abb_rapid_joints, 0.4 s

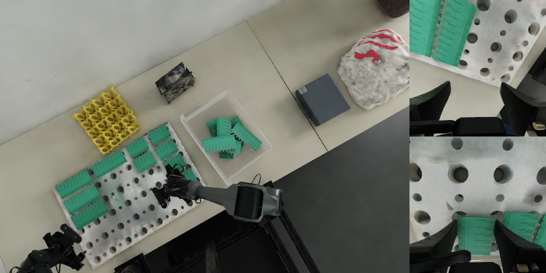R joints 52 109 -67 -1 49 -41, 220 -24 55, 3 1 -100, 100 5 3, 59. L joints 29 84 -49 0 61 97, 203 407 128, -1 0 -100, -93 -38 1, 82. Camera 194 -121 1111, 13 -8 -99, -48 -88 0
T_ROB_R: MoveAbsJ [52.3,109.1,-66.7,-1.1,49.2,-40.7], vmax, fine, tool0;
T_ROB_R: g_MoveTo 59.2;
T_ROB_L: MoveAbsJ [29.3,83.6,-48.7,-0.1,61.0,97.0], vmax, fine, tool0;
T_ROB_L: g_MoveTo 81.7;

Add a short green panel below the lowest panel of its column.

T_ROB_R: MoveAbsJ [52.1,110.2,-67.7,-1.2,49.5,-40.5], vmax, fine, tool0;
T_ROB_R: g_MoveTo 48.6;
T_ROB_L: g_MoveTo 81.6;
